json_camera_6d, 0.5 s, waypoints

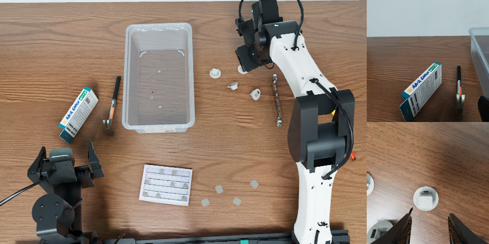R 188 -176 975, -9 4 99, 92 -37 10, 33. L -262 60 774, -17 -85 50, 98 -14 11, 101. Camera 926, -3 -34 -94
{"right": {"position": [0.188, -0.176, 0.975], "rotation": [-0.370, -0.929, 0.000, 0.924, -0.368, 0.100], "gripper": 0.033}, "left": {"position": [-0.262, 0.060, 0.774], "rotation": [0.019, -0.515, -0.857, 0.985, -0.139, 0.105], "gripper": 0.101}}

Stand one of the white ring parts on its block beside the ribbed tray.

{"right": {"position": [0.184, -0.172, 0.984], "rotation": [-0.346, -0.938, 0.010, 0.934, -0.343, 0.095], "gripper": 0.032}, "left": {"position": [-0.262, 0.060, 0.774], "rotation": [0.019, -0.515, -0.857, 0.985, -0.139, 0.105], "gripper": 0.101}}
